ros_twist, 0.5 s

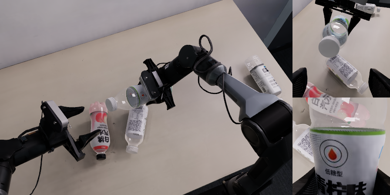R 360 -119 169, 14 54 -83, 97 9 23, 58. L 295 72 264, 26 -85 -46, -96 -28 -3, 73. Camera 1 18 945, 40 -16 -90, -36 -93 0

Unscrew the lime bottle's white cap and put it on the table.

right_twist: {linear: {x: -0.012, y: 0.009, z: 0.006}, angular: {x: 0.03, y: -0.02, z: 0.03}}
right_gripper: {position: 0.017}
left_twist: {linear: {x: 0.000, y: -0.004, z: -0.001}, angular: {x: -0.01, y: 0.00, z: -0.01}}
left_gripper: {position: 0.072}
